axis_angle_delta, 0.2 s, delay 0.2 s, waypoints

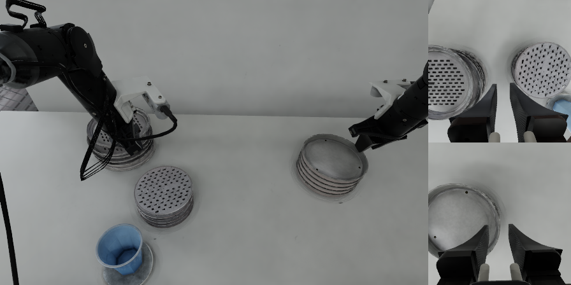R 419 -314 97, 23 6 -97, 21 -98 -1, 31. L 385 200 123, 14 -21 -97, -84 -54 -1, 17. Camera 23 48 496, 70 -3 -71, -1 -100 3

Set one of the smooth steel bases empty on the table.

right position: 0.5 0.1 -1.6; rotation: -0.04 -0.74 0.67 0.9; gripper: 2.6
left position: -0.1 0.1 0.1; rotation: -0.68 -0.37 0.64 0.7; gripper: 1.6
